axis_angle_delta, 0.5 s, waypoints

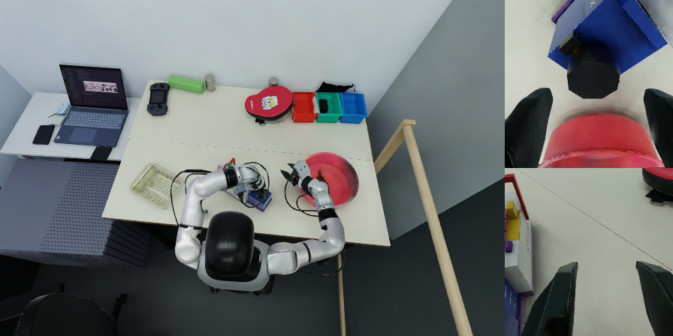R 378 -169 146, 67 67 -33, 71 -71 1, 38. L 279 -72 132, 7 -25 -97, 97 25 0, 58. Camera -127 -45 1083, 47 1 -88, 6 -100 2

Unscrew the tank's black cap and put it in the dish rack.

right rotation: 0.27 -0.85 0.45 0.1; gripper: 4.0
left position: -0.1 -1.1 -3.3; rotation: -0.50 0.54 -0.68 0.9; gripper: 2.4
